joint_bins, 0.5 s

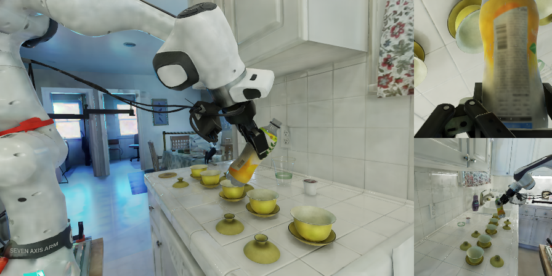R joints -7 -15 -25 -137 42 139 -42, 507 -223 200, 58 24 -78, 20 88 42, 63. Camera 149 -623 280, 47 88 -9, 88 -47 -5

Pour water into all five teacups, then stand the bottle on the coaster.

117 166 112 168 132 74 155 68
